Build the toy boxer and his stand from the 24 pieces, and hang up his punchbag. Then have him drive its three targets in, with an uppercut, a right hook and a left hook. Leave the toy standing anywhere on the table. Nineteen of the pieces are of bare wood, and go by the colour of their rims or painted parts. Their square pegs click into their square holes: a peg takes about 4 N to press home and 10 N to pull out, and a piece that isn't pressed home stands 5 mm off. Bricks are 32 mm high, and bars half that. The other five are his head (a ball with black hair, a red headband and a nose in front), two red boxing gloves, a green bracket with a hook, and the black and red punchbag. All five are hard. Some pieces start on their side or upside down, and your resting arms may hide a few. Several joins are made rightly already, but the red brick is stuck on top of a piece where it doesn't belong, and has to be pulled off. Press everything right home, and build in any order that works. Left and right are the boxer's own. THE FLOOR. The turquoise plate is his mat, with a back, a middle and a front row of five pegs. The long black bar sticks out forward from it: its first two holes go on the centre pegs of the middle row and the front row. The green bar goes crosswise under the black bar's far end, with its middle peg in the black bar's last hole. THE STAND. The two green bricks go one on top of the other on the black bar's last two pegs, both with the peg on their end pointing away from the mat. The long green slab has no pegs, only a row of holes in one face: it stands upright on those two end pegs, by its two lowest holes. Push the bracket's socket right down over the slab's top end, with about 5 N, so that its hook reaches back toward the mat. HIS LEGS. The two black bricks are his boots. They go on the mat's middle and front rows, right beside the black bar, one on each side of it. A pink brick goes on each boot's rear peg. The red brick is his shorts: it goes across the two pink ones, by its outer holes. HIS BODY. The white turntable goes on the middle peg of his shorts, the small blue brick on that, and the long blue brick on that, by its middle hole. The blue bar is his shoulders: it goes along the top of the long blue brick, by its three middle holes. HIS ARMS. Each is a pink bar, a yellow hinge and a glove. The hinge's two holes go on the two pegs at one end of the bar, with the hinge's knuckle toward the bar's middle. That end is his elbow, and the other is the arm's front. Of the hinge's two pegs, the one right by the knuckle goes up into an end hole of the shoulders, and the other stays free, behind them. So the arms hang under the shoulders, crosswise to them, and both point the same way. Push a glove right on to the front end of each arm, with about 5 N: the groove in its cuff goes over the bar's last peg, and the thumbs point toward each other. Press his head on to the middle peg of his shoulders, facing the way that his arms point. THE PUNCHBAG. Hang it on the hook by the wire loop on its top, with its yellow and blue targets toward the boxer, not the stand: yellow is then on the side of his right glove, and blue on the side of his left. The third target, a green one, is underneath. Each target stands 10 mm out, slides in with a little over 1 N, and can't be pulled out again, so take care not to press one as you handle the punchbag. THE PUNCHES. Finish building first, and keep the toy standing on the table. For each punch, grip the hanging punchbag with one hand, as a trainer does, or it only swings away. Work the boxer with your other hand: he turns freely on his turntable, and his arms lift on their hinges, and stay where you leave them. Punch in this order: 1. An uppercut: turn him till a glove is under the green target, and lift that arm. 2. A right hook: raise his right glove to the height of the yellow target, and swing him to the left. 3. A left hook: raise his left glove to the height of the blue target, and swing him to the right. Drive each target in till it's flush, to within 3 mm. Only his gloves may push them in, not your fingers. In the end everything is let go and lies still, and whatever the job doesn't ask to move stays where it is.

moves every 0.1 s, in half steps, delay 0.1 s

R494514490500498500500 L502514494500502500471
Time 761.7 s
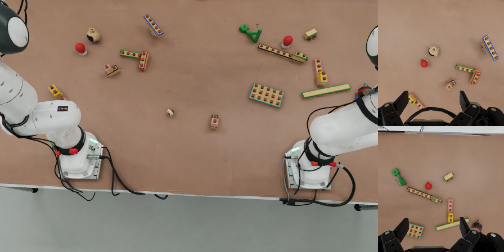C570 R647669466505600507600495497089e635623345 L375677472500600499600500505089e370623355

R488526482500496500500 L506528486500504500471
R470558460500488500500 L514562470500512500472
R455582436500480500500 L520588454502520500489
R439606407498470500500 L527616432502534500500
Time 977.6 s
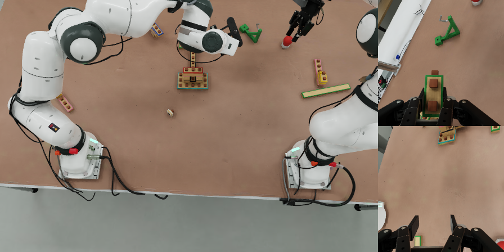C570 R618736443466585459488539591059e638630361 L532742451517574564548551428032e415650378

R672548490528488482500 L362526549463404448490
R672542468530488482500 L359534553465404448490
R670534450530488482500 L355538559467402450490
R663530430528486480500 L359552559474410456490
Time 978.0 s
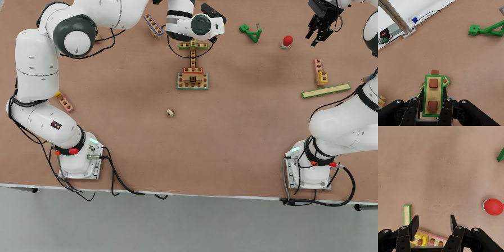C570 R642744445474592469487528595059e641629360 L516746461508580559583527451032e409648380

R657530416528486480500 L365564555478418462490
R647532403526486480500 L400568529482440470490
R641534393526488482500 L436568507486460478490
R633538383524488482500 L470558486488478484490
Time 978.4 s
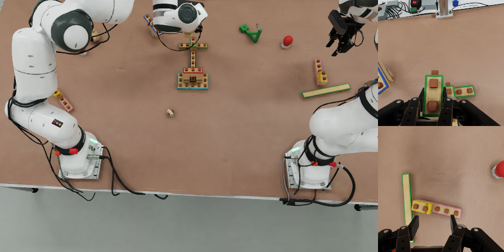C570 R671751435486598484486514598059e644625349 L496755475499584554599507491032e404648384

R627542377522488482500 L488548478490486488490
R609554379520488484500 L496534478492492492490
R595564383518488486500 L496522482494494494490
R563564411512490490500 L496512484496496494490
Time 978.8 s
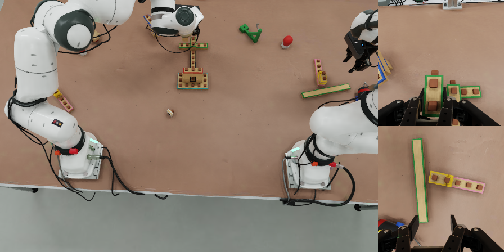C570 R691760419495600495483504599059e645622340 L494761474499586552600503496032e404650386

R537560436508490492500 L496506488496496494490
R516546468504492494500 L496504488496496494490
R506536490502492496500 L494504488496496494490
R506528500500494498500 L494504488496496494490
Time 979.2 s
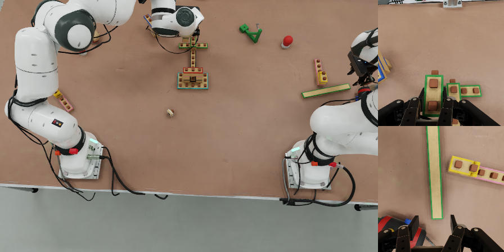C570 R697768408499600501482499598059e647622339 L494762474499586551600503497032e404650386

R506524504498494498500 L494506488496496496490
R506518506 L492504488
R506514506 L492500490
R506510506 L494496492
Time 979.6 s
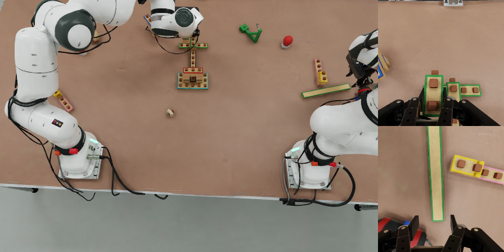C570 R697770408500600501481499598059e647622340 L494763473500586551600501498032e404650386

R506508506 L494494496
R506508506 L496492498
R506508506 L496494498
R506506506 L496496500
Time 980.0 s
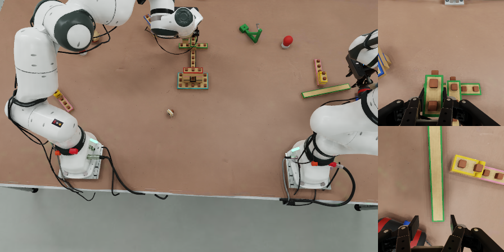C570 R697771408500600501481499598059e647622340 L493763472500587550600501499032e404650386

R504504506
R504502506
hold
hold
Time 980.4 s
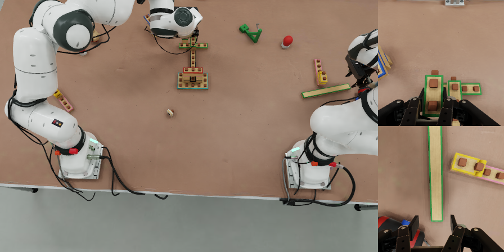C570 R698772409500600500479500598059e648623342 L493762472500587550600501499032e404649385

hold
R498498496
R498498496
R498498496
R498498496
R498498496
R498498496
R498498496
R498498496
R498498496
R498498496
R498498496
R498498496
R498498498
R500496498
R500496498
R500496498
R498496500
R498496500
R498496500
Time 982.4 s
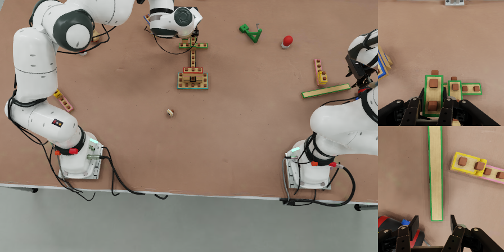C570 R698772408500600500479500598059e648623342 L493762472500587550600501499032e404649385

R498496500 L508502500
L514502500
L526504500498500496490
L538504504
L548504506500498496490
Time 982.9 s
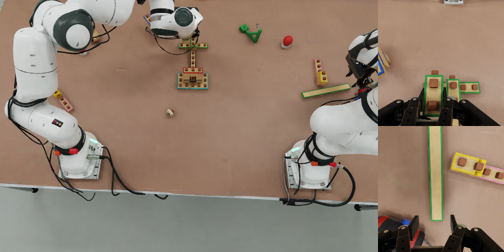C570 R698771408500600500479500598059e648623342 L494763471500587549600501498032e404649385

L554506509500498496490
L550506507
L542506508
L530506508
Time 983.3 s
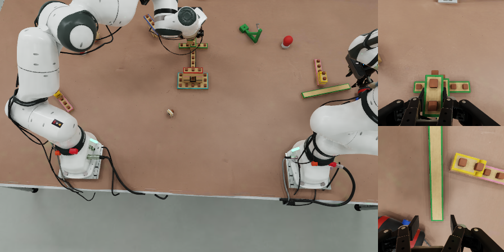C570 R697771408500600500479500598059e648623342 L500763471503587548600497498032e406652387

L520506508
L514504508
L508502508
L506500508
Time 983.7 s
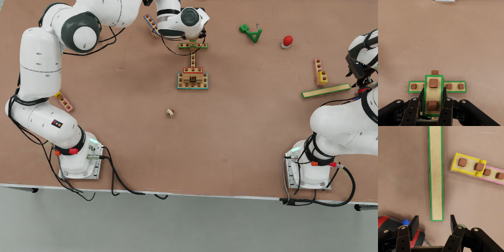C570 R697771408500600500479500598059e648623342 L503764471504588548600497498032e407654387

L506500506
L506500506
L506502506
L506502504
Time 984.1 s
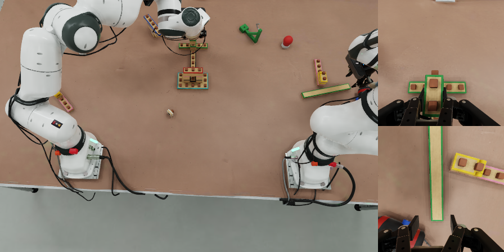C570 R697771408500600500479500598059e648623342 L503764472503588548600497499032e408655388

L502504504
L498504506
L496502506
L496502506
